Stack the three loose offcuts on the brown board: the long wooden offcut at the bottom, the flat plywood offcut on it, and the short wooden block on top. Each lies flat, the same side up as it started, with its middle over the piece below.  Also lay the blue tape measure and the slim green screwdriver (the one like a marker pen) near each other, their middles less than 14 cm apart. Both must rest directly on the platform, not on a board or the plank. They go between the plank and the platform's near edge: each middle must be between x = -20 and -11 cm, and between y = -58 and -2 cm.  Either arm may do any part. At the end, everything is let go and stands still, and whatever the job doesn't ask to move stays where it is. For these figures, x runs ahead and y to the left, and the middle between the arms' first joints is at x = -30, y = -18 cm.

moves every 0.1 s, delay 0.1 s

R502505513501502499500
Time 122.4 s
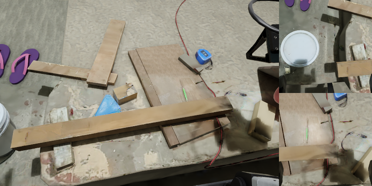C558 R575564320494589544599500514098 L403563293497591542599498512098

R504509527503504499500
R507524546502506499500
R508535559500507498500
R508544568498507498500
R508547572498508498500
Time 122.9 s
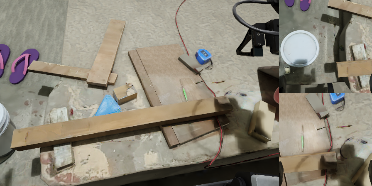C558 R577573332496591542599500510098 L403563293497591542599498512098

R508548571498508498500
R508547570498508499500
R507544570498508499500
R507541571499508499500
R507543569499508499500
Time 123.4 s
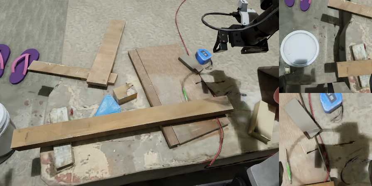C558 R580598357499595532600500502098 L403563293497591542599498512098

R506547565498508499500
R505548556498506499500
R503546549498505499500
R501536532499503499500
R500527521
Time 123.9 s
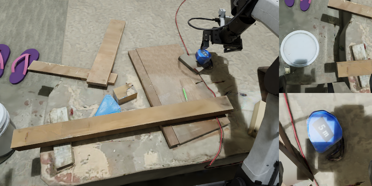C558 R583620380501596527600500495098 L403563293497591542599498512098

R499513509
R499504507
R499503505
R499503503
R499504502
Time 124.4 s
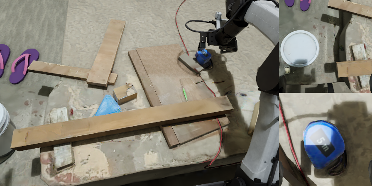C558 R583624383502596527600500494098 L403563293497591542599498512098

R499504502
R498503502
R499502502
hold
R501498501
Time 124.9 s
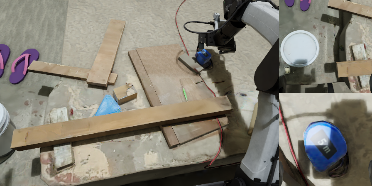C558 R583625384502596527600499494098 L403563293497591542599498512098

hold
hold
hold
R500509505500499500500
R499518512501497500500
R500528514
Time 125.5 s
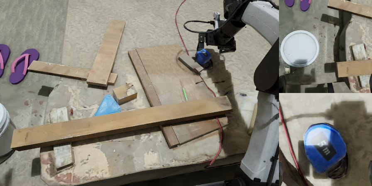C558 R583625385503596528600499493098 L403563293497591542599498512098

R500534513
R499529509500498500493
R499523506500498500493
R499513503
R499507502
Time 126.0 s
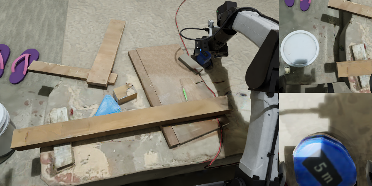C558 R583636388503596526600499494092 L403563293496591542599498512098

R499504501
R499504500
R499505500
R499505499
R499505499
R499505498
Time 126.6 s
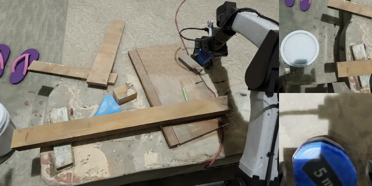C558 R583636389503596528600499495092 L403563293496591542599498512098

R499505497
R499504497
R499503498
hold
hold
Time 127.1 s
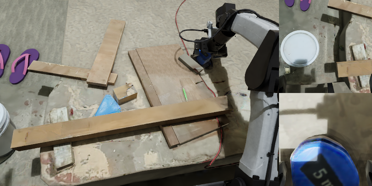C558 R583638389503596527600498495092 L403563293496591542599498512098

hold
R500500500499500500460
R500500500499500500460
R500499500500500500460
R500498500500500500460
R500498500500500500460
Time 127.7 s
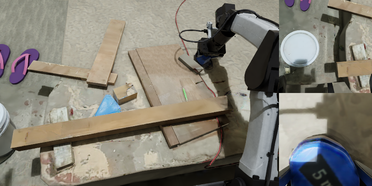C558 R583638388503596527600498496061 L403563293496591542599498512098

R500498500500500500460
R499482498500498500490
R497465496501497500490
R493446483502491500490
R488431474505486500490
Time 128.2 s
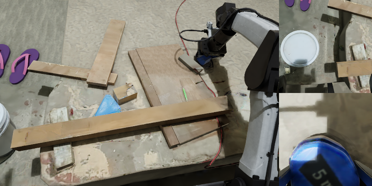C558 R583637387503597523600498497061 L403563293496591542599498512098

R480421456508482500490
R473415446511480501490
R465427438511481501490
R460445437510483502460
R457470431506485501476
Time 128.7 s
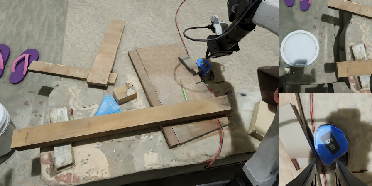C558 R574615365498597525599498517022 L403563293496591542599498512098

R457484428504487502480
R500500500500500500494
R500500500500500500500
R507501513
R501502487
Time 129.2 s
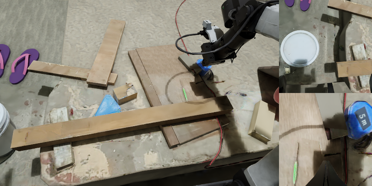C558 R565614352494597524596499527000 L403563293496591542599498512098

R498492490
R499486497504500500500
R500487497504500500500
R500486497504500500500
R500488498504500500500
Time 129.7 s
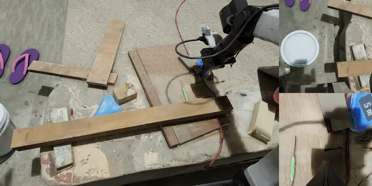C558 R565615349495598521596499527000 L403563293496591542599498512098

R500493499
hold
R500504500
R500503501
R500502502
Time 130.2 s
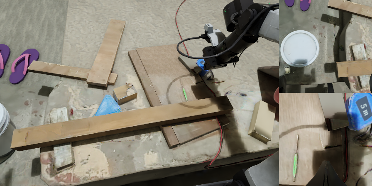C558 R565612348494597524596499527000 L403563293496591542599498512098

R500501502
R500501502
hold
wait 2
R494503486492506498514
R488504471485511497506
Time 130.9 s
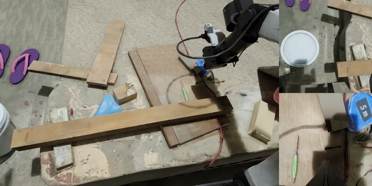C558 R565612349494597524596499527001 L403563293496591542599498512098

R476507460479514496527
R469508457477516495522
R472517467480514496518
R477525475484511497500
R491528483488508497500
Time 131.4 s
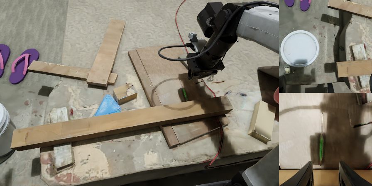C558 R552616337499600505598500518031 L403563293496591542599498512098

R499528488492505497500
R504521491494503498500
R503513494496502498500
R502506497498501498500
R502505497
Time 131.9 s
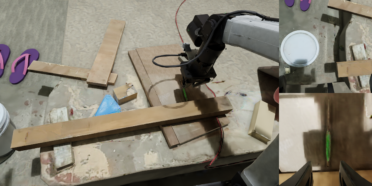C558 R550623334500600498599500514032 L403563293496591542599498512098

R503505496497501498500
R503505495497501498500
R504505495497501498500
R503504495497501499500
R502502496
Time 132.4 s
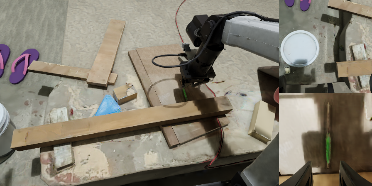C558 R550624335501600498599500513032 L403563293496591542599498512098

R502501497
R501500498
hold
hold
hold
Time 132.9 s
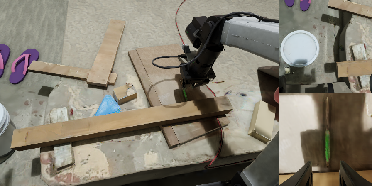C558 R551624334501600496599499513032 L403563293496591542599498512098

hold
R500509503502499500500
R500517506504498501500
R501525504504498501500
R501527505504498501500
R500523504503498500500
R500518504502499500500
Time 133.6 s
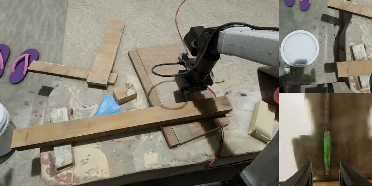C558 R551632331502600495599499513032 L403563293496591542599498512098

R500510505
R500504506
R500501506503499501500
R500500505
R500500504
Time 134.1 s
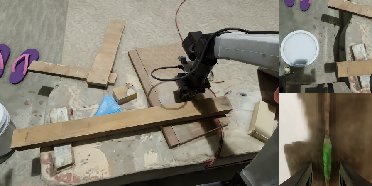C558 R551635331502600495599499513032 L403563293496591542599498512098

R500500504
R500500504
R500500503
hold
hold
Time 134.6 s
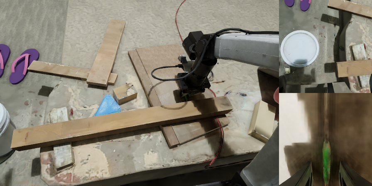C558 R551636332501600497599499514032 L403563293496591542599498512098

hold
hold
R500499499499500500468
R500499499500500500468
R500499499500500500486
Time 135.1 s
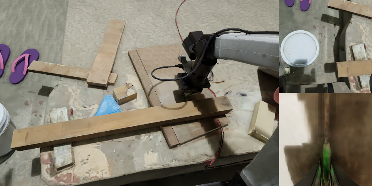C558 R551636332501600497599499514010 L403563293496591542599498512098

R500499499500500500494
R500499500500500500494
R500499500500500500494
R501491497498500499494
R501482493497500499494
R501474494
R500467499
